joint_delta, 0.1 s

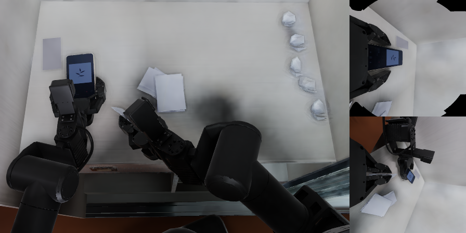R joints 2 -20 20 -139 -41 71 -28, 422 -54 88, 70 33 -63, 43 -90 0, 8. L joints -18 13 -35 -92 30 32 25, 591 36 19, 86 -21 -47, -23 -97 1, 91. Camera 145 -48 846, 30 -14 -94, -35 -94 3

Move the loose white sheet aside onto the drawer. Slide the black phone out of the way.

R517496568542549431497492 L505543488434553524542501
